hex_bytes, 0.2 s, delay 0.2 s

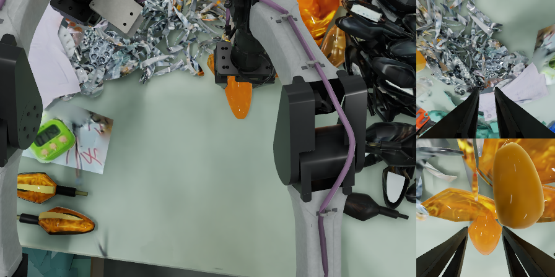R 133 813 423, 0 100 -4, 100 0 4, 54. L -129 710 488, 4 99 14, -47 14 -87, 25. Camera 839, 8 93 35, 100 -9 0

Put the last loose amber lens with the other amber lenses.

7FE8047FF802802809842800800800800800800B92
